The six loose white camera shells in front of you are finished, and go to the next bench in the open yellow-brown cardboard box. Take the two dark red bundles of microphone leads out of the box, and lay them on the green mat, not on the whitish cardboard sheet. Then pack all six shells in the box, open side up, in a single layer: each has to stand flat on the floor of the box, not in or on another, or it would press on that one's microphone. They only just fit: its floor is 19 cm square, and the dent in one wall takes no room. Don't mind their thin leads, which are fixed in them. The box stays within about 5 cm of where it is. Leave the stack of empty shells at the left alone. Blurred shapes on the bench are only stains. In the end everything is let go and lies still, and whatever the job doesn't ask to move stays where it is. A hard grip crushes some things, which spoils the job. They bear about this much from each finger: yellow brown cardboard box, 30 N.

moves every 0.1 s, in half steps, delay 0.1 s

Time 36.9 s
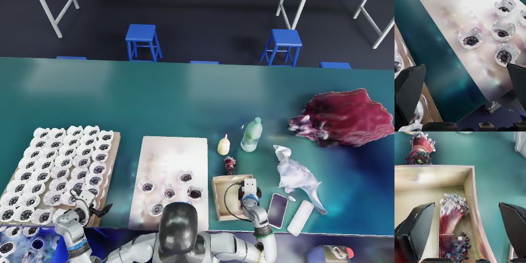C555 R569764361521562576597481489064e571745289 L412738336543558570586499448082e416730273

R493542493481510503500
R493534493486508502500
R493534495487506504500
R493534495487508504500
R494538497486508502500
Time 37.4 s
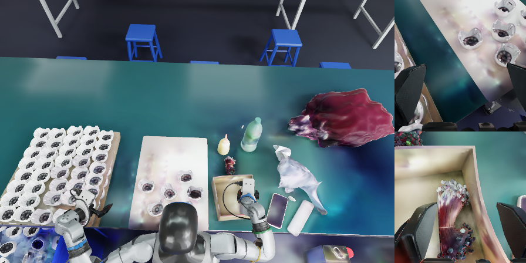C555 R570771360527570567596479483061e571746292 L412738336543558570586499448082e416730273

R493538495484508501500
R493536495484506501500
R492536497486504502500
R493538498487502501500
R494538500489502499500
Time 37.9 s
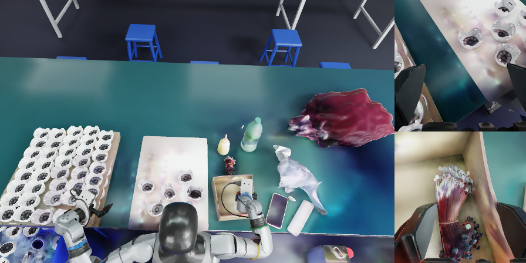C555 R569779359530576557595478480061e570748296 L412738336543558570586499448082e416730273

R497536500490502498500e484524515
R497536500490502498500e482524513
R500534500489502497500
R501526501493500495500
R497526500
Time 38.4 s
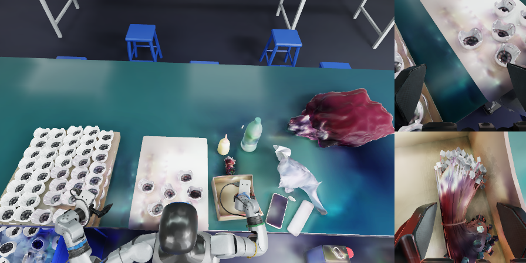C555 R569786359531581550595476479061e567752298 L412738336543558570586499448082e416730273

R496518501
R494514503
R494508503
R494506503
R493504501501498501460
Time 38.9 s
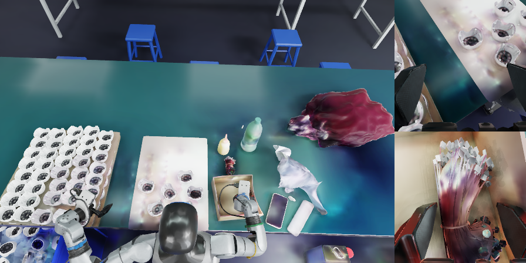C555 R569789359532581549595475480061e566753298 L412738336543558570586499448082e416730273

R493502501501498501460
R493502501500498500460
R493502501500498500460
R493502501499498501460
R493500501499498501460
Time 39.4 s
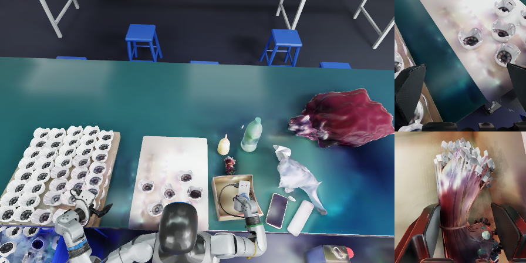C555 R570790359532581549594475479050e566753298 L412738336543558570586499448082e416730273

R494488503501498501490
R496476501
R499466501506498503490
R504458504508500500490
R504456504508500500490
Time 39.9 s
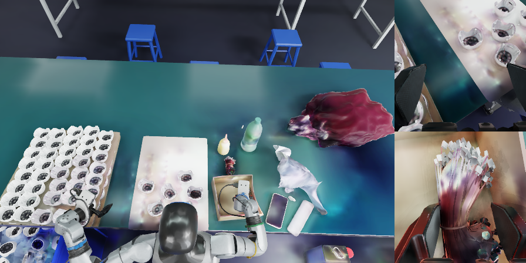C555 R568787359531581550595476481050e567752298 L412738336543558570586499448082e416730273

R503470503
R504470504508500500490
R504466504513498499490
R505458506517498501490
R504456507518498502490
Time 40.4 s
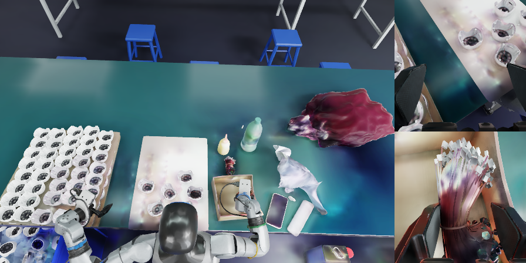C555 R568781359529578555596477481049e568750297 L412738336543558570586499448082e416730273

R504462507515500502490
R504464510514498501490
R502462511514496501490
R505460512514496501490
R505460512514496501490
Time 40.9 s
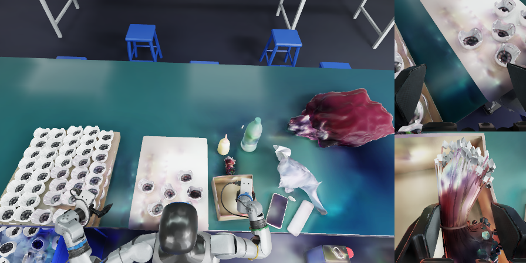C555 R568774360526573564597481483049e569749295 L412738336543558570586499448082e416730273

R505462512513496502490
R505474509510498502490
R507486505
R507492502
R508492500
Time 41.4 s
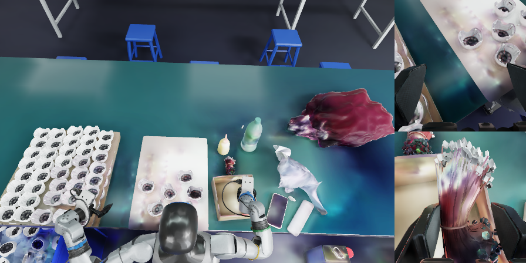C555 R567769362522569569598484485049e570748295 L412738336543558570586499448082e416730273

R508494500
R508494500
R507494502
R504496502
hold
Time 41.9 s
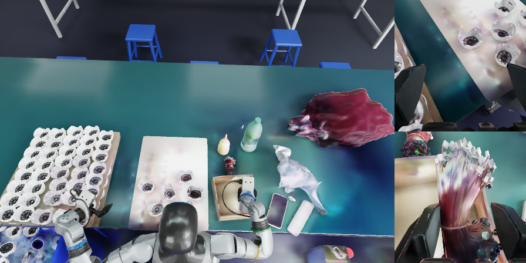C555 R568769362523569569597483484049e570747295 L412738336543558570586499448082e416730273

hold
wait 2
R492496510
R485494519
R478496523
R475500520
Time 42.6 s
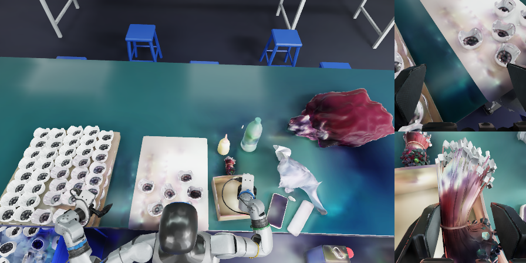C555 R567767364525567570597482483049e570747297 L412738336543558570586499448082e416730273

R475500520
R475500520
R481502515
R481504515
R479502519
